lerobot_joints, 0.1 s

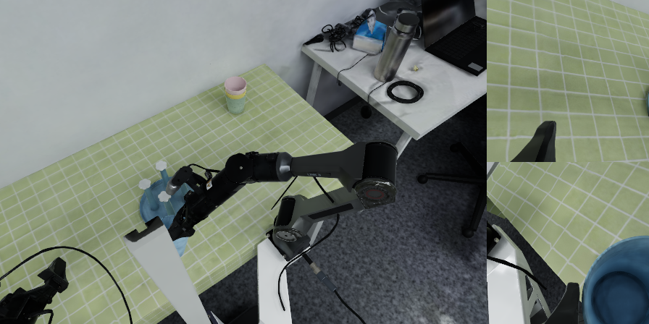R joints 38 56 -26 55 34 -34, 137 -68 178, 19 72 -67, 59 -63 -51, 75. L joints -5 25 -16 -32 31 6, 188 217 197, 77 -36 -52, -12 -89 43, 100. Camera -208 -3 878, 46 -34 -82, -59 -81 0
{"right_j1.pos": 38.2, "right_j2.pos": 56.5, "right_j3.pos": -26.2, "right_j4.pos": 54.8, "right_j5.pos": 34.1, "right_j6.pos": -33.8, "right_grip.pos": 75, "left_j1.pos": -5.1, "left_j2.pos": 25.0, "left_j3.pos": -16.4, "left_j4.pos": -31.8, "left_j5.pos": 31.4, "left_j6.pos": 5.9, "left_grip.pos": 100}

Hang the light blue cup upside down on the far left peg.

{"right_j1.pos": 29.9, "right_j2.pos": 54.8, "right_j3.pos": -26.1, "right_j4.pos": 64.2, "right_j5.pos": 40.3, "right_j6.pos": -34.4, "right_grip.pos": 63, "left_j1.pos": -7.7, "left_j2.pos": 32.0, "left_j3.pos": -22.1, "left_j4.pos": -39.0, "left_j5.pos": 33.6, "left_j6.pos": 2.7, "left_grip.pos": 100}
